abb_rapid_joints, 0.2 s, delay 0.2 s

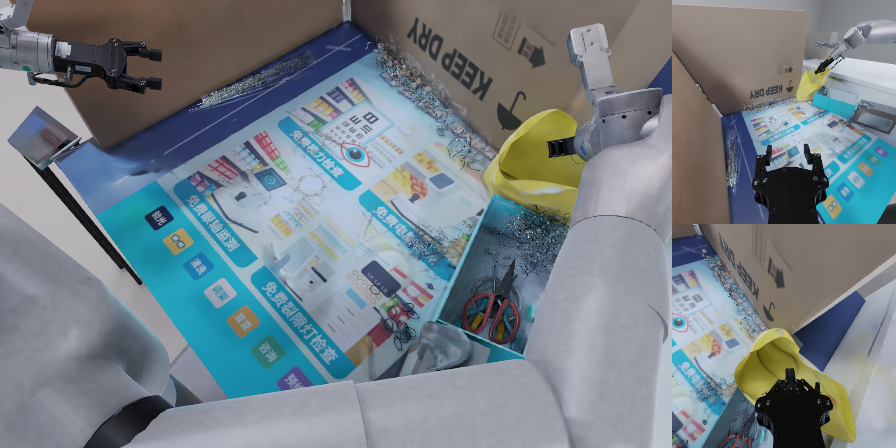R joints 89 47 -92 -56 55 38 29, 669 -380 229, 62 14 -77, 50 -83 26, 0. L joints -39 108 60 -122 -83 -5 -25, 406 242 289, 65 -68 -34, -72 -69 0, 60. Camera 46 -336 806, 44 28 -85, 54 -84 0
T_ROB_R: MoveAbsJ [88.6,47.4,-92.2,-55.6,55.2,38.2,29.2], vmax, fine, tool0;
T_ROB_R: g_MoveTo 0.2;
T_ROB_L: MoveAbsJ [-39.0,107.5,59.5,-121.6,-83.0,-5.0,-24.8], vmax, fine, tool0;
T_ROB_L: g_MoveTo 60.3;

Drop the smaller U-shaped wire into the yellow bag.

T_ROB_R: MoveAbsJ [86.2,46.2,-90.5,-52.2,57.2,36.5,26.9], vmax, fine, tool0;
T_ROB_R: g_MoveTo 18.4;
T_ROB_L: g_MoveTo 60.5;
